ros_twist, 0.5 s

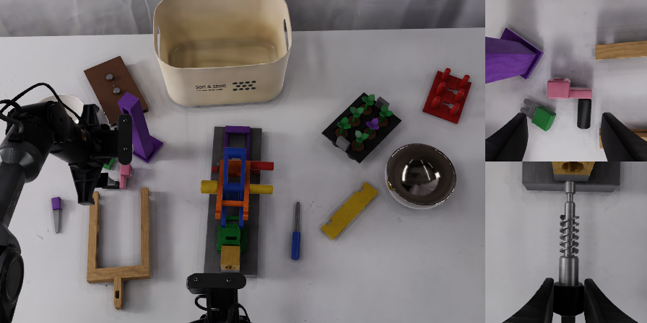R 174 16 56, 35 -2 -94, -7 -100 0, 22. L 450 213 76, 19 -20 -96, -98 2 -20, 55. Camera -3 -4 968, 45 -1 -89, -3 -100 0

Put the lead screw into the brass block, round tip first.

right_twist: {linear: {x: 0.035, y: -0.004, z: 0.000}, angular: {x: 0.00, y: 0.00, z: 0.00}}
right_gripper: {position: 0.000}
left_twist: {linear: {x: -0.001, y: 0.001, z: 0.000}, angular: {x: 0.00, y: 0.00, z: 0.00}}
left_gripper: {position: 0.055}
